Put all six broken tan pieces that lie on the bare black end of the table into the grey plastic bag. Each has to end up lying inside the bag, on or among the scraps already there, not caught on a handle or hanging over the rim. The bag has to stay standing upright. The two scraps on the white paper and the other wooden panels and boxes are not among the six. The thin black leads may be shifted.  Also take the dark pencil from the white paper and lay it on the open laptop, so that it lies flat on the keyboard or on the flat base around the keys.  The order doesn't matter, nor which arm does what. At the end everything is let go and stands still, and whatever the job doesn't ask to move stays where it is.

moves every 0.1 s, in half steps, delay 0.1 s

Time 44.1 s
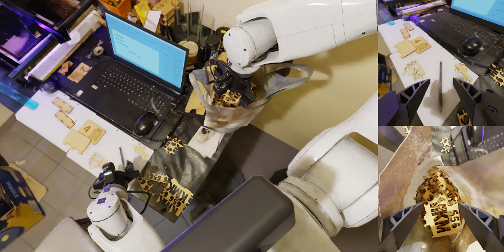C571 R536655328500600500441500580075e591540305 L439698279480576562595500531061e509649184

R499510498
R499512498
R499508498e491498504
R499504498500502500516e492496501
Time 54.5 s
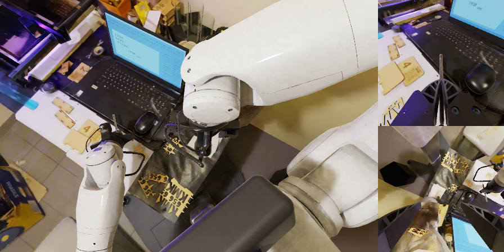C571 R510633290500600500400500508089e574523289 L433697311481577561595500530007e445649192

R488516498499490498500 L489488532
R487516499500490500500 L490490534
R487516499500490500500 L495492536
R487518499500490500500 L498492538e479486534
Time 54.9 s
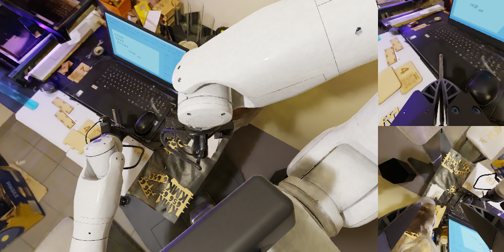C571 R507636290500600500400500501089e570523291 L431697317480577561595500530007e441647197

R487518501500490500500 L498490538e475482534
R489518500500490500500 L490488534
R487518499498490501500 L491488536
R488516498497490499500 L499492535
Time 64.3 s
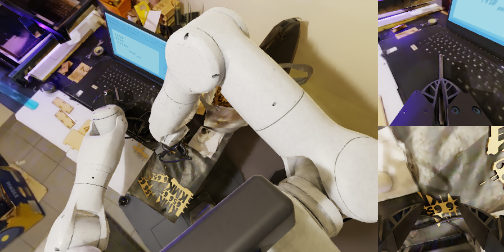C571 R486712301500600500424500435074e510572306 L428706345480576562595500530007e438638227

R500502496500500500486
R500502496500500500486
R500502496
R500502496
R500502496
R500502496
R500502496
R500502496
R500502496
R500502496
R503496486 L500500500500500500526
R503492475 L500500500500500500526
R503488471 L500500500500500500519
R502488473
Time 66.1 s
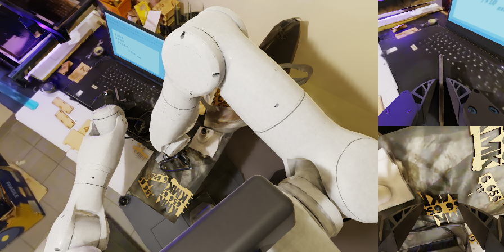C571 R487710293500600501424500435074e509569304 L428706345480576562595500530032e438638227

R502454467 L499456487
R498416464 L499412477
R493394466 L494410453500512504500
R494390470 L496430431499524509500
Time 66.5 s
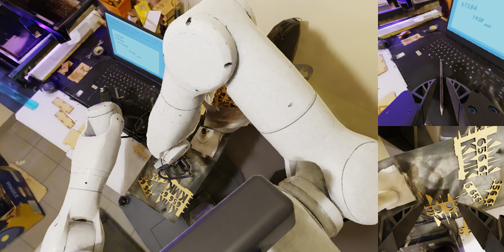C571 R487698286500600501424501435074e511560301 L429695342481576562596500528032e435637222

R497422482e539438495 L493468438499518507540
R499456492498502501490 L493494462500510504540
R504470494 L499504470499510503540e471474475
R502468495500504500490 L498502473499510503523e467470477
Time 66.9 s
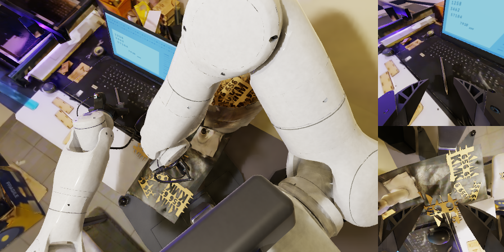C571 R487685283500600500423500436074e517548300 L429688333486575564599504517071e428634212

R504468494 L492498475498508505511
R502470495498504501490 L495498476500508504500
R504470494 L498500475500510504500
R502472495500502500490 L495502476500508504500
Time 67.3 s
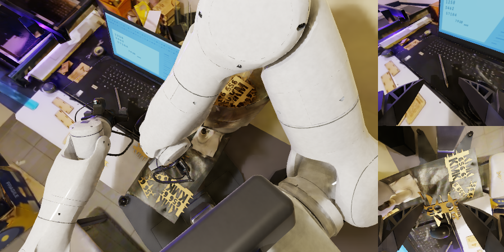C571 R488679283500600500421500438074e521544299 L429687328489575565599506510088e423630207

R505472496500504500490 L496500478500508504500e480476482
R507472497500508500490 L497500475500508504500e477472481
R510470498500508500490 L494498474500508504500
R508470499500506500490 L497500475500508504500
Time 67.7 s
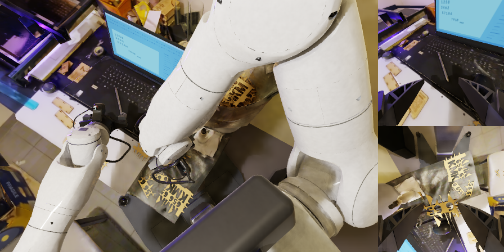C571 R489673282500600500419500441074e525540299 L429687324491575566600509504088e420626203

R508470499500508500490 L495500476500508504500
R508470499498508501490e523474487 L497500475499508503500
R508470499501506502490e524474486 L495500476500508504500
R509474501501506502490 L496500478500508504500
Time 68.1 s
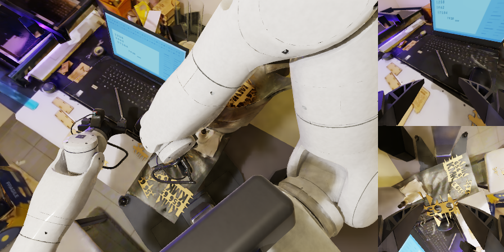C571 R491667282500600500416500446074e530535297 L429687319493574567599511498088e418623199

R510474498500508500490 L497502475500508504500
R512474502500510500490 L496500474501508504500
R512472502500510500490 L497500471501510504500
R514472503500512500490 L495502472500510504500
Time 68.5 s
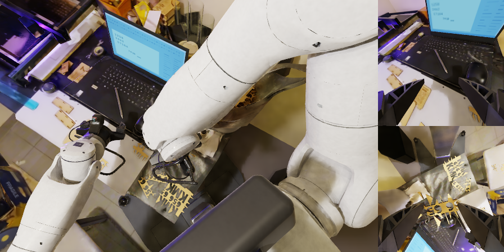C571 R493662282500600500413500451074e535532296 L429686315496573568599514491088e416620194

R513472501500510500490 L497502471500508504500
R514474503500510500490 L496500474500508504500
R512474502499510503490 L497502471500510504500
R514474503499512503490 L497500471502510506500
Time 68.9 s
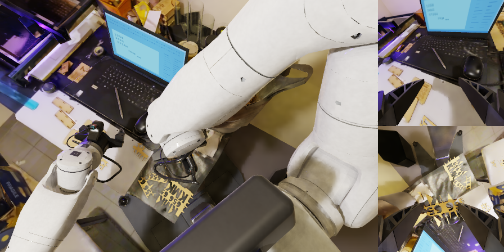C571 R496657283500600500409500459074e541529295 L429686310498573569597517484088e415617190

R515474505500512500490e531482485 L496500469500510506500
R515474505500512500490e527482483 L497502467500510504500
R515474505500512500490 L496502469501510504500
R517476504500512500490 L494502470500510506500
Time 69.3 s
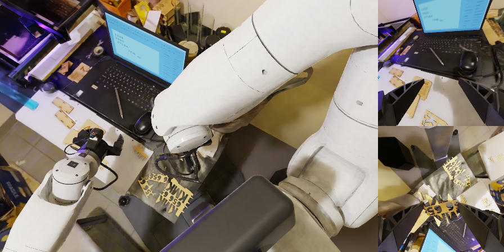C571 R499652284500600500406500467074e547525293 L429685305502571570595521477088e414613184

R517476504500512500490 L496502467500510506500
R512482504500508500490 L497502477501506502500
R510482504500508500490 L497504475499506503500
R514478503500512500490 L500502472500508504500
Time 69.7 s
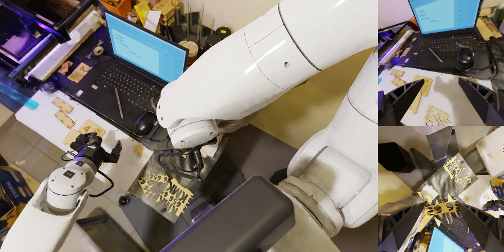C571 R502648285500600500403500474074e554524291 L429685301504570571593524471088e414610180

R515474505501512502490 L497502467502508506500
R515476505500512500490 L497502467502510506500
R515476505500512500490 L499506466500510504500
R515474505501512502490 L498504468500510506500
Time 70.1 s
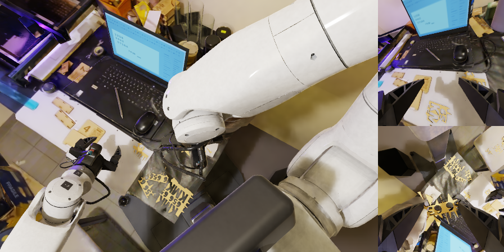C571 R505643286500600500402500482074e560522290 L429684295507569572589528465088e414607175

R512482502500508500490 L498504475500506504500
R512484502500508500490 L498504475499506503500
R512478504500512500490 L500502472501508504500
R515474505501512502490 L496502467502508506500
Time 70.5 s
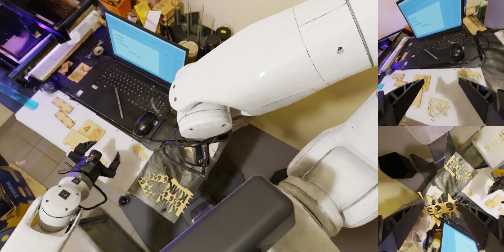C571 R507639287501600500401501490074e566521288 L430684291509568573586531460088e414603172

R516476507501512502490 L499504466502510506500
R515476505500512500490 L499504466500510506500
R515476505500512500490 L498504464500510504500
R508484503498508501490 L497502477501506502500
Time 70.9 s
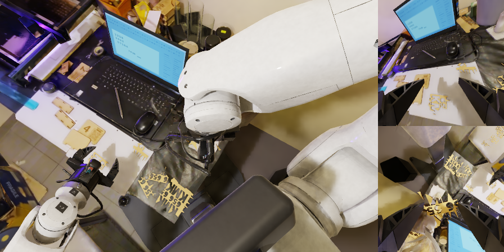C571 R511634288501600500400501498074e572521285 L430683285512566574582536455088e415600168

R510484504498508501490 L495504476501504504500
R514480509500512500490 L499502470502508506500
R515478511501514502490 L497504465500508506500
R515478511501512502490 L499504466502510506500
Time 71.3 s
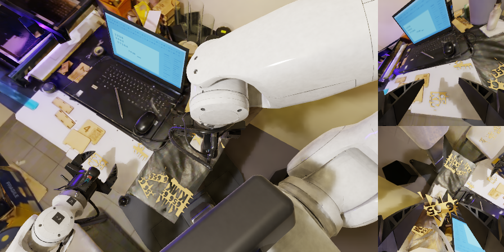C571 R513631290501600500400501506074e578521283 L430683281514565575578540451088e416597164

R514478509501512502490 L499504466502510506500
R514480509500514500490 L497504465500508506500
R516482513500512500490 L500502468502508506500
R516482517499512503490 L503504469502508506500
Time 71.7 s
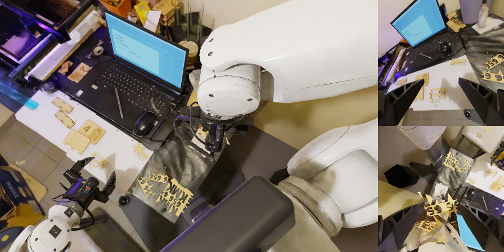C571 R517627292501600500401501515074e584522281 L430682275517564575572544447088e418593161

R516482517499512503490 L500506468502508506500
R514482518500512500490e519502482 L501504470502508506500
R514484518500512500490e514500481 L498504468502508506500
R516484519501514502490 L499502470502508506500
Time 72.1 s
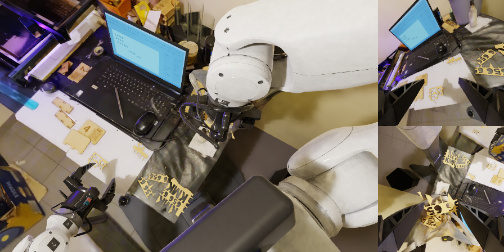C571 R520623295501600500403501524074e588523279 L431682270520562576566549443088e419590159

R509488512501508502490 L496504478500504504500
R508492514500508500490 L498506479501504504500
R512492519500510500490 L502504478504508505500
R514490524500510500490 L500508474502506506500
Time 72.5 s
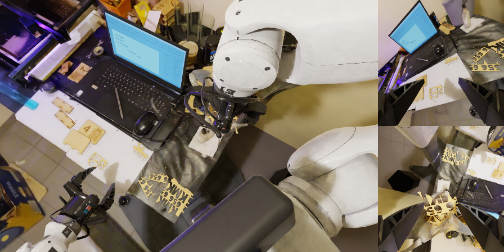C571 R523621299501600500405501531074e591524277 L432682266522560577561552441088e420588157

R514492524501510502490 L500506474502506506500
R512492523501510502490 L502506473501506504500
R513492523500510500490 L500506474502506506500
R514492524500510500490 L501506476502506506500
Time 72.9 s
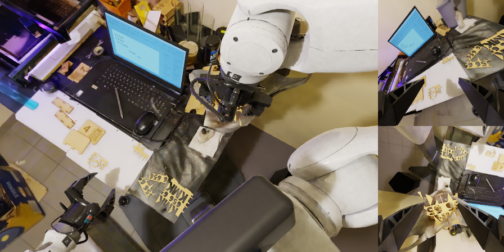C571 R526620304500600500407500537074e593525276 L433682262524559577556556439088e421586156

R509494518501508502490 L501504480500504504500
R507496519501508502490 L501504480500504504500
R509496522500508500490 L505504481502506506500
R512498525498508501490 L506506478504506505500
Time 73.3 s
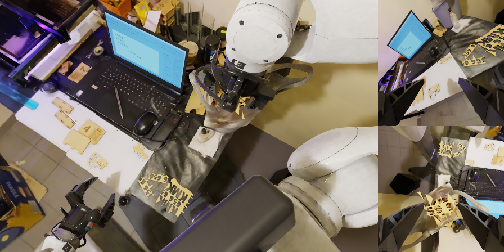C571 R528619308500600500410500543074e594525276 L434683259525559577551559438088e421584155

R512500525498508501490 L506506478503506503500
R512500525500508500490 L504508477501506504500
R510500526500508500490 L502506478502506506500
R510500524498508501490 L504506477502506506500
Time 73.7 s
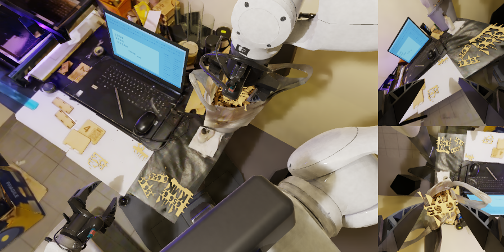C571 R531619314500600501413500549074e594526277 L436683256528557578546563437088e422583154

R511500522498506501490 L503506480501504504500
R511504522500506500490 L505508481501504504500
R511508522500506500490 L507508480502506506500
R510510524500508500490 L508508477502506506500
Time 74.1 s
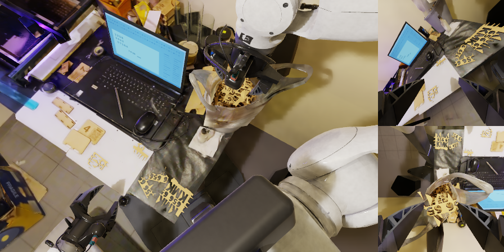C571 R533619319500600500415500553074e594526279 L438684252530556578541566437088e422582154

R510510524498508501490 L506508478502506506500
R510510524498508501490 L506508478502506506500
R510512524501506502490 L507508480502506506500
R510512524500506500490 L508508477502506506500
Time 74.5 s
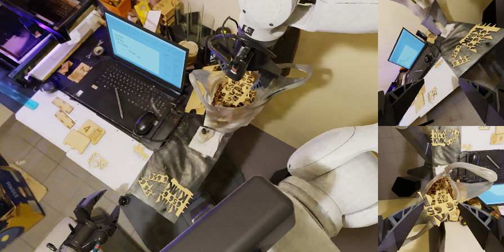C571 R535621324500600500418500558074e594527281 L440685249531555578535570437088e423582154

R509508518498506501490 L505506481501504504500
R505516513 L508508482501504504500
R503524507500502500490 L510508483502506506500
R504528505 L510510481502506506500
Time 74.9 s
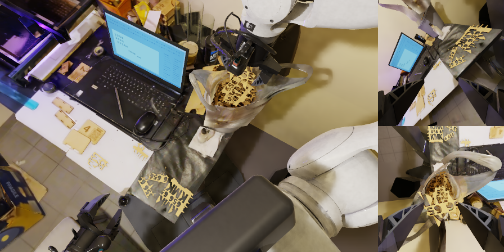C571 R537624328500600500420500560074e594528283 L442685246533554578530572438088e423582153

R504528505500502500490 L510508481504506505500
R504530505 L510510481502506506500
R504530505498502501490 L511510480502506506500
R503530503498504501490 L512508482504506505500
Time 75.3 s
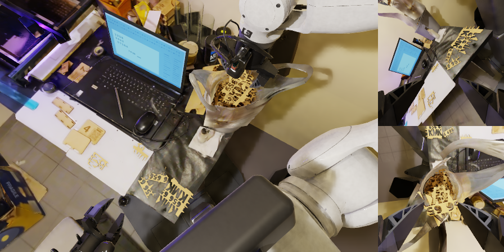C571 R537630329500600501421500562074e593528286 L445686243535553577523575438088e423582153

R501524504 L509510486501504504500
R502524499 L509510486502504506500
R501528497 L513508484504506505500
R500530496 L515510483504506505500
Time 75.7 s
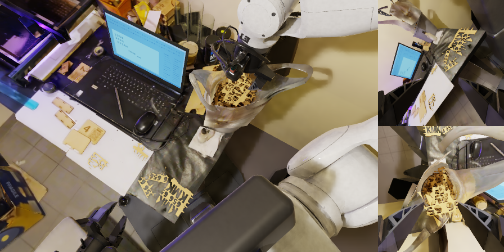C571 R538635330500600501422499563074e592529289 L447687241537551578518578440088e423582154

R501530497 L513510484502506506500
R501530497 L515510483502506506500
R500530496e485502517 L513510484504506505500
R499530496e485502517 L515510483504506505500
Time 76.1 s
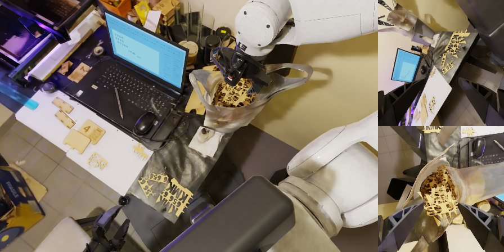C571 R538641330500600501422499563074e590531293 L450689238538550577512580442088e422583154

R500528496 L511508485502504506500
R501528497 L513508484501504504500
R500528496 L514508486504506505500
R500530496 L515510483504506505500
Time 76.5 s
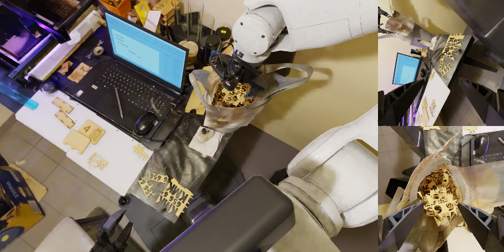C571 R538647330500600501422499563074e588531296 L453690235540549577507582444088e422583154

R500530496 L515510483504506505500
R500530496 L515510483504506505500
R500530496 L513508484504506505500
R499530496 L515508483504506505500
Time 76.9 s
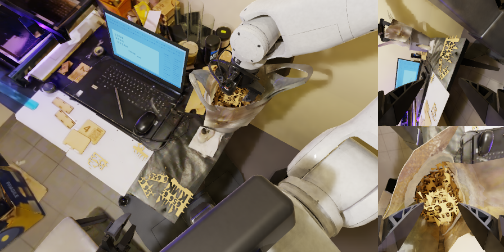C571 R538653330500600501422499563074e586533300 L456691233542548577501585447088e422585154

R499526496 L513508484504504505500
R499514498500500500516 L517510483504506505500
R497504499500500500516 L520512479505508507500
R497500499500500500511 L520512479505508507500
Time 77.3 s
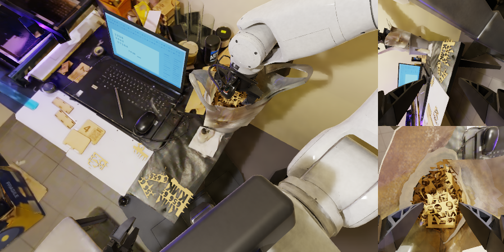C571 R538657330500600500422500563082e585535303 L459693230543547577495587450088e422586155

L518510480504506505500
L517510483504506505500
L515510483504506505500
L512506487503504503500
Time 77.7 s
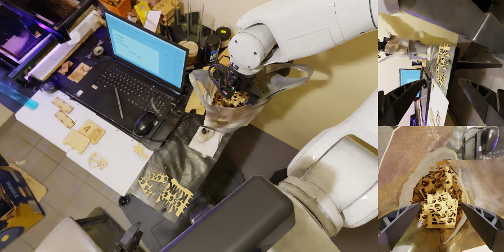C571 R538657330500600500422500563088e585535303 L463694227545546577488588454088e421588155

L512506487503504503500
L510506487504504505500
L510508487503504503500
L510506487503504503500
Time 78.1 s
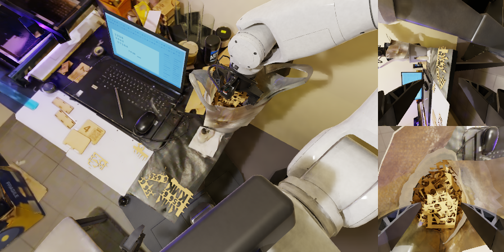C571 R538657330500600500422500563088e585535303 L465695225547544577485589458088e421589156

L509506490
L507506491501502502500
L507504491503504503500
L507504491
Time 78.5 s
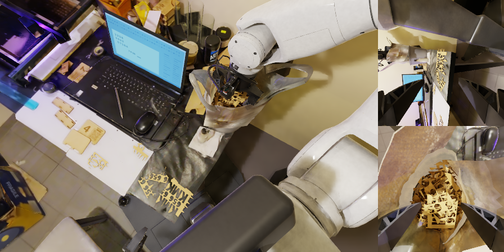C571 R538657330500600500422500563088e585535303 L467696223548543576482590460088e421591156

L507506491501502502500
L507504491501502504500
L507504491503502503500
L509504490503504501500
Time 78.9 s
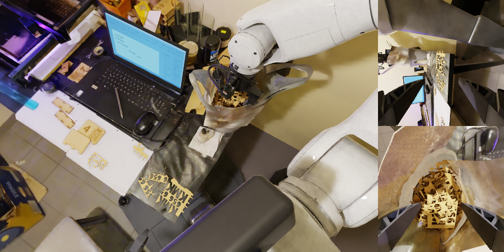C571 R538657330500600500422500563088e585535303 L468696222548543576480590462088e421591156

L509506490
L507504491501502504500
L507504491
L504502494
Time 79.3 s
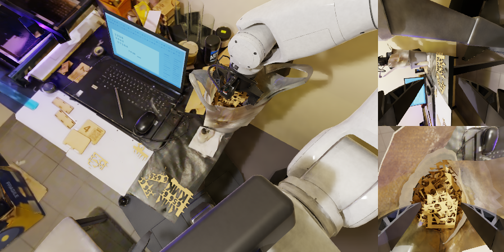C571 R538657330500600500422500563088e585535303 L470697221549543576477590464088e421592156

L500502496
L500502496
hold
hold
hold
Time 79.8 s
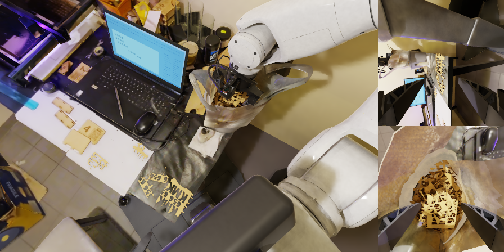C571 R538657330500600500422500563088e585535302 L470697220549543576477590464088e421593156

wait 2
R500454500
R500406500
R495386504
R497386503503498501500
